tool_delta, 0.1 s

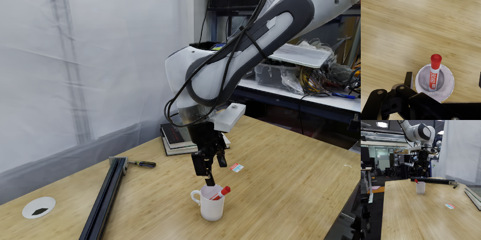R 100 423 542, 31 93 -18, -49 -1 -87, 88. Camera 573, 0 42 91, 100 1 0

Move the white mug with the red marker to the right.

R486495505502498499500
